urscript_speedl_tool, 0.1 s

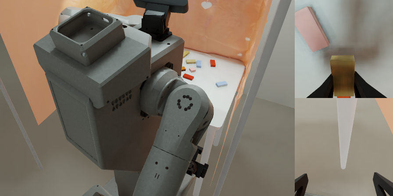R 241 1104 749, 40 61 68, 86 0 -51, 89. L 50 861 1284, 0 100 0, -91 0 42, 27. Base. Head 22 52. Camera 912, 0 67 74, 100 0 0

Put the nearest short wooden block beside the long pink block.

speedl(in_tool([0.000, 0.000, 0.000, 0.00, 0.00, 0.00]), a=5) # right
rq_move(2) # right
speedl(in_tool([-0.021, 0.005, 0.048, 0.08, 0.06, 0.08]), a=5) # left
rq_move(193) # left
set_base([0.000, 0.000, -0.01])
set_head([0.00, 0.00])
